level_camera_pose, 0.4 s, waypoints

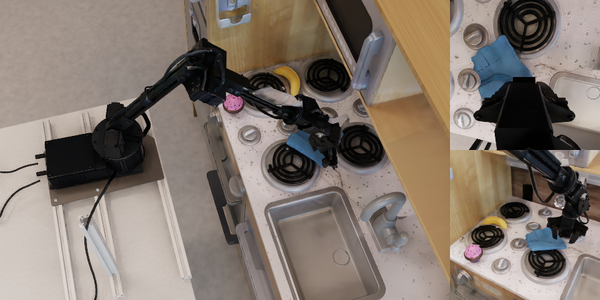R 210 1075 596, 18 97 17, 47 6 -88, 33. Camera 1148, 0 87 49, 100 0 0
R552769399518597517547506412033

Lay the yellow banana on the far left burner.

R548769416508595529581511442033
